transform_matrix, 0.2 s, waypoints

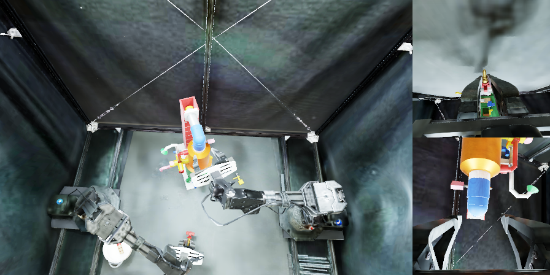R 136 -7 401, 80 33 -50, -41 91 -6, 56. L -124 39 32, 49 -8 -87, 16 99 0, 12. Camera -207 7 1226, 44 -2 -90, 4 -100 4
right matrix: -0.431 -0.409 0.804 0.136 -0.253 0.910 0.328 -0.007 -0.866 -0.062 -0.496 0.401; gripper: 0.056
left matrix: -0.859 0.162 0.486 -0.124 0.143 0.987 -0.075 0.039 -0.492 0.005 -0.871 0.032; gripper: 0.012

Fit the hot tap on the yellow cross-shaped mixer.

right matrix: -0.398 -0.499 0.770 0.100 -0.372 0.855 0.362 -0.019 -0.839 -0.143 -0.526 0.399; gripper: 0.051
left matrix: -0.825 0.210 0.525 -0.114 0.176 0.978 -0.116 0.037 -0.537 -0.003 -0.843 0.058; gripper: 0.000
